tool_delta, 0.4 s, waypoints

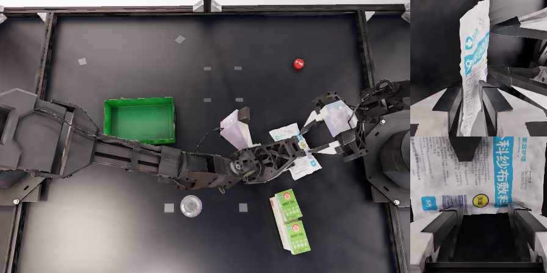R 239 675 180, -54 82 -20, -35 0 94, 41. L 190 666 144, 73 62 31, 57 -79 24, 11. Camera 693, -1 96 27, 100 1 0

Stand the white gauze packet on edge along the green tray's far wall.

R500501486500500500499 L502505495498500501493
